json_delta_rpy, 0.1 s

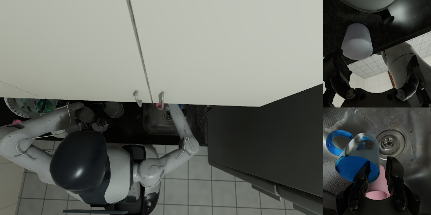R 423 -368 85, -1 -3 -100, -89 45 0, 33. L 276 118 305, -13 -17 -98, -33 -92 20, 119. Camera 158 -301 1424, 22 1 -98, 4 -100 0

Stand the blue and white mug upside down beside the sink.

{"right": {"position": {"x": 0.1, "y": -0.9, "z": -0.4}, "grip": 0.00}}
